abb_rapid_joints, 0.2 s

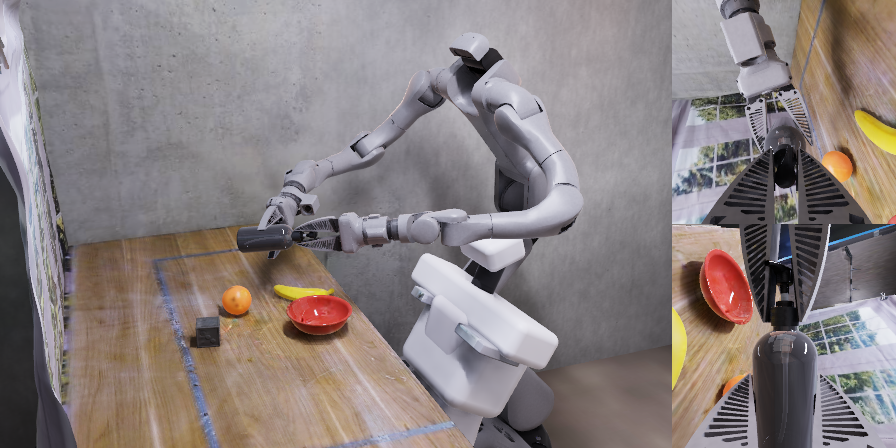R joints -20 -29 -41 -80 -40 25 17, 658 95 172, 54 81 -24, 28 9 96, 81. L joints 67 50 4 -115 50 -14 -5, 576 135 191, 80 -57 -17, -9 17 -98, 30. Camera 1079 1739 838, -33 -88 -34, -94 35 0
T_ROB_R: MoveAbsJ [-19.9,-29.2,-40.9,-80.3,-39.8,25.4,16.6], vmax, fine, tool0;
T_ROB_R: g_MoveTo 80.7;
T_ROB_L: MoveAbsJ [67.3,50.2,4.0,-115.1,50.2,-14.0,-5.2], vmax, fine, tool0;
T_ROB_L: g_MoveTo 29.5;

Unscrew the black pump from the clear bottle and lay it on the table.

T_ROB_R: MoveAbsJ [-20.0,-29.2,-40.9,-80.2,-39.7,25.4,16.7], vmax, fine, tool0;
T_ROB_R: g_MoveTo 40.5;
T_ROB_L: MoveAbsJ [68.7,46.3,1.6,-115.0,34.1,-13.9,-11.5], vmax, fine, tool0;
T_ROB_L: g_MoveTo 0.0;
